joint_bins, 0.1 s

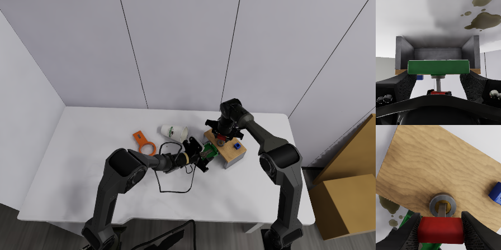R joints 23 116 -97 -3 71 51, 392 -140 133, 4 0 -100, -46 -89 -1, 40. L joints -42 121 -56 26 -33 -12, 347 -72 83, 47 -73 -50, 84 54 1, 70. Camera -116 30 977, 56 -2 -83, -2 -100 1

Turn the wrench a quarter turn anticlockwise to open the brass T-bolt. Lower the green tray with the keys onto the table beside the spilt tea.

128 128 128 129 128 96 0 128 128 128 128 128 128 74
